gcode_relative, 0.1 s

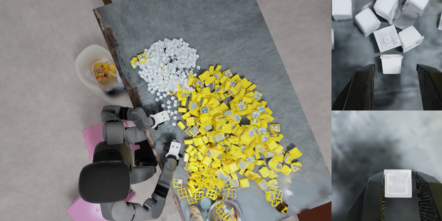R 241 83 20, 17 66 -73, 97 -24 0, 19. L 178 209 43, 48 20 -85, 39 -92 0, 28. Camera 197 158 1062, 0 9 -100, 100 1 0

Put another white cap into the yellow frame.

T1 G91 G1 X0.2 Y0.5 Z0.4 A0.0 B0.0 C0.0 S11.3
T2 G91 G1 X0.0 Y0.0 Z0.0 A0.0 B0.0 C0.0 S27.8
